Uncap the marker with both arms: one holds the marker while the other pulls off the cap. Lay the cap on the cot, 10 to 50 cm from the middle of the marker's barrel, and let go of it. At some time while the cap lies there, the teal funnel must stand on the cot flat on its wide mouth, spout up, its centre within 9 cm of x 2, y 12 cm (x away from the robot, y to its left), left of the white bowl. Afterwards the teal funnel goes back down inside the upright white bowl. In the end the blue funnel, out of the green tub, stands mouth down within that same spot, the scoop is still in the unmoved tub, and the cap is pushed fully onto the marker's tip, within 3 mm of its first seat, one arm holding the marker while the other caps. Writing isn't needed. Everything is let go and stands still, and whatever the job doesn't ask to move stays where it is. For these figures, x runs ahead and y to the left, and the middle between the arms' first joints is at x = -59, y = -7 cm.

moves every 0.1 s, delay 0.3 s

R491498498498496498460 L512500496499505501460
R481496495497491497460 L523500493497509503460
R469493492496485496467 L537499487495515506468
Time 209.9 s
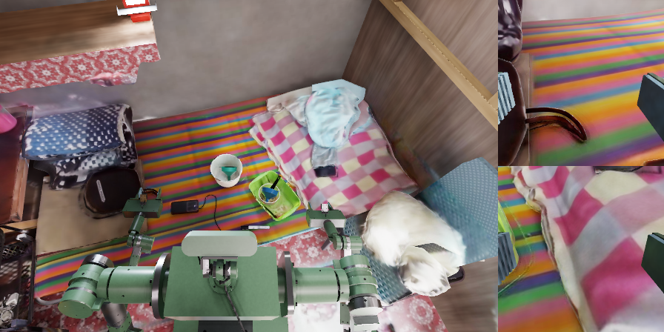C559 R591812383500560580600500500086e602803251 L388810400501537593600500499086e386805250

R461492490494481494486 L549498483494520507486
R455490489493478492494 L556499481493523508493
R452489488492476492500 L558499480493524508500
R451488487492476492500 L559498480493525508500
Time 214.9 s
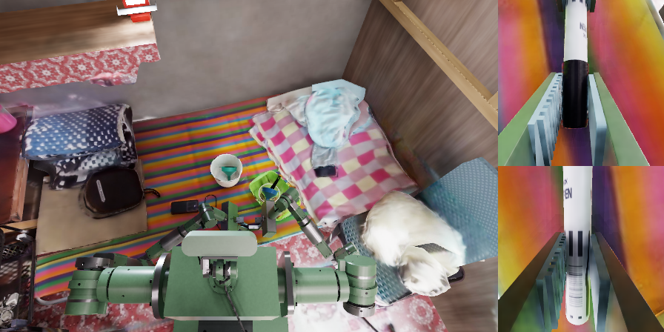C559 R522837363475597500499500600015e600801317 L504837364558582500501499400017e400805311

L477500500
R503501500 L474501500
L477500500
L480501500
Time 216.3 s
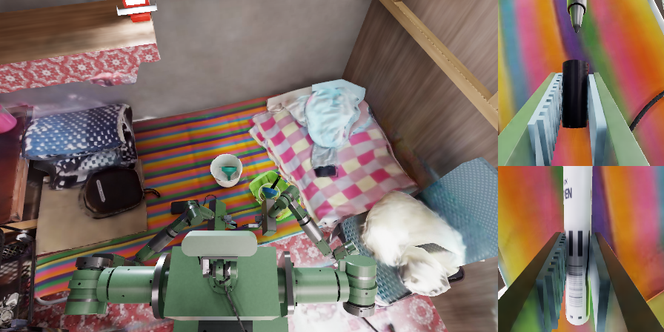C559 R522834364475597500499500600015e599800319 L489833366558582500501499400017e392805309

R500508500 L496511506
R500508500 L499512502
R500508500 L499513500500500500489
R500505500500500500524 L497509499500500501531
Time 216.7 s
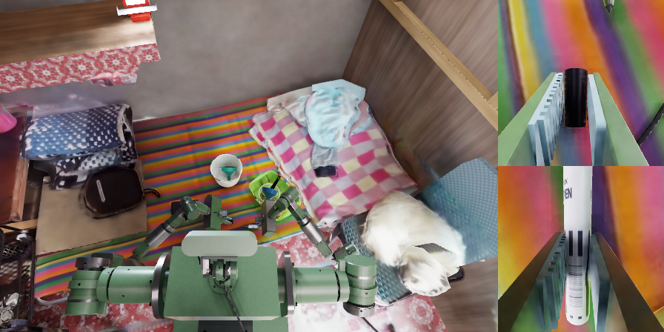C559 R522838364475597500499500600015e600801317 L485836371558581500501500400014e389804311

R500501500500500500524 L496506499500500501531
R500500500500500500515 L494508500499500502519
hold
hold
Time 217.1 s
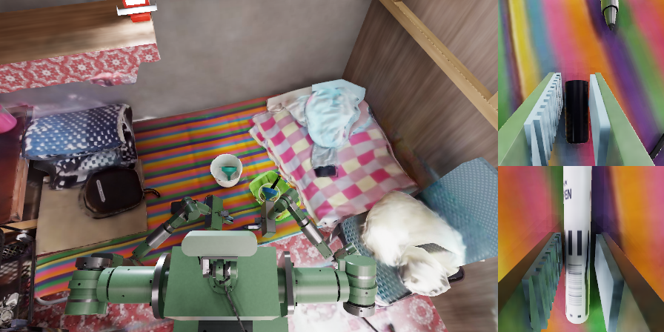C559 R522840364475597500499500600030e600801316 L486838372559581501502500400028e388805310

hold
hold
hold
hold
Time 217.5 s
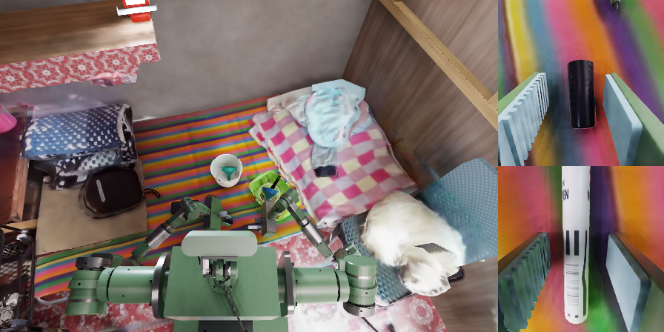C559 R522840364475597500499500600038e600801317 L485840372558581501502499400038e388805311

hold
R500488500 L500489500
R500476500 L500477500
R500459501 L500462504501500501500
R500447501 L499452508501500502500
R504444514501494500500 L500451523502500506520
R509446526500489501500 L501454537502500511520
R517463543500484501500 L501459548503500513507
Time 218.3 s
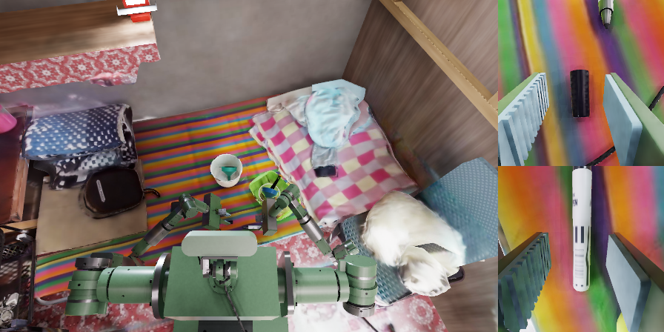C559 R523828363475597499499500600038e599799322 L484829372557582500502499400038e389802316

R522479554500479500500e524460547 L501464553503500514500
R526490559500478500500e527458543 L501474557503499516500
R527494560501477500500 L501481560504499517500
R526500559500477500500 L500493561504500517500
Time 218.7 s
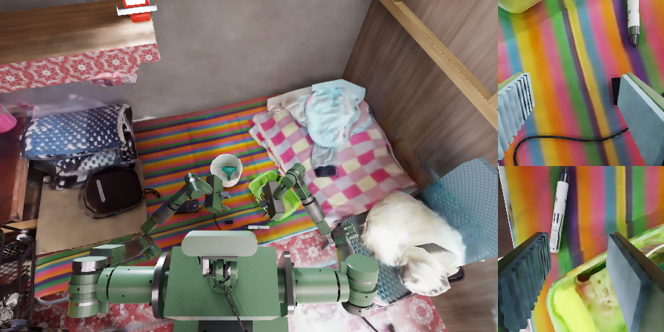C559 R527810376475597494478501598038e598788339 L483812388543590502502502400059e399790337

R525502559500478501500 L500502562503500517500
R523504555500480500500 L500507556503499515500
R521505550500481500500 L501508551503499514500
R515503538500486500500 L501507537502499511500
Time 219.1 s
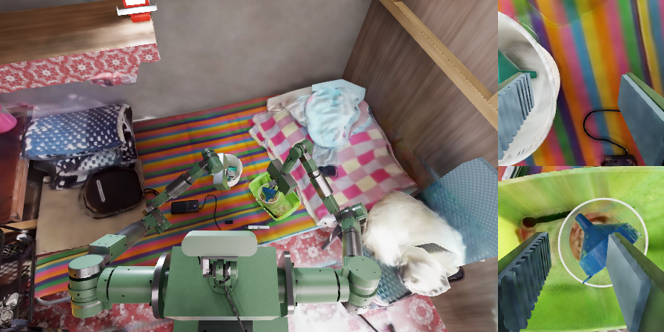C559 R538810401478596486445500584038e604772354 L483808413519598506501506400059e410770357

R511501527500491500500e482486512 L502502526502500507500
R505500513500495500500e486496505 L501501513501500503500
R500500502 L501499504
hold
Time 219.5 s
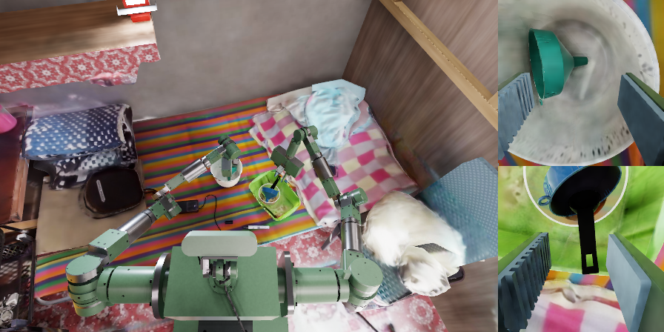C559 R546812419482596481426500568038e601761363 L483812431500600509501509400059e422754365

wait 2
R497505500 L499509501
R496511499 L497518501
R496514498 L497521502
R496516498 L498522502
